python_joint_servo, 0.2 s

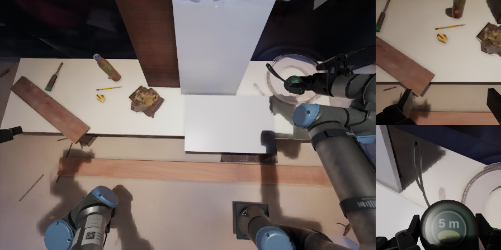R joints -96 -102 -105 -33 109 -31, 639 -521 235, 50 27 -82, 47 -88 0, 68. L joints -44 -54 -111 -85 71 41, 373 469 415, 46 1 -89, 1 -100 0, 88. Camera 310 -87 842, 21 3 -98, 3 -100 -2
right.servo_j([-1.684, -1.789, -1.837, -0.571, 1.906, -0.534])
right.gripper.move(0.068)
left.servo_j([-0.776, -0.945, -1.935, -1.476, 1.243, 0.710])
left.gripper.move(0.088)

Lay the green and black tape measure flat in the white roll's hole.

right.servo_j([-1.751, -2.042, -1.611, -0.549, 1.916, -0.552])
right.gripper.move(0.028)
